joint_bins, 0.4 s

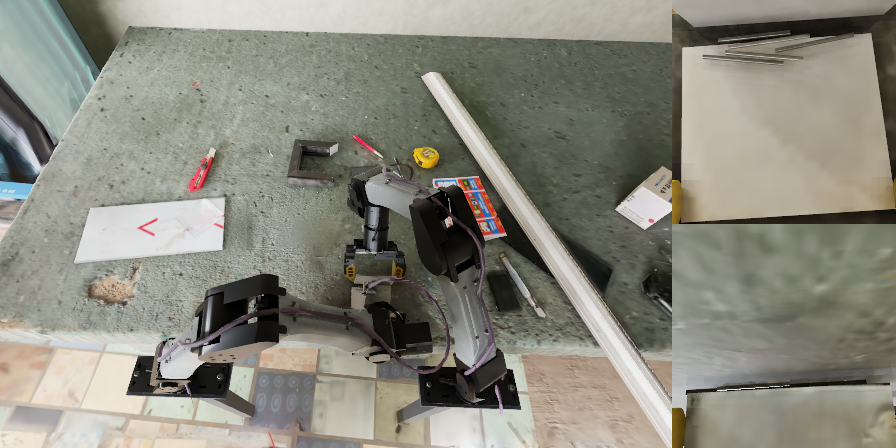R joints 31 133 98 -89 -17 27, 236 -108 27, -61 -2 -79, -2 -100 3, 90. L joints -83 125 86 -44 -35 -78, 143 -101 13, 58 -3 -82, -6 -100 0, 90. Camera -125 -12 835, 53 0 -84, 3 -100 2

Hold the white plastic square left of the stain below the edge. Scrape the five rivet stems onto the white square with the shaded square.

128 129 128 128 128 128 204 128 128 128 128 128 128 204
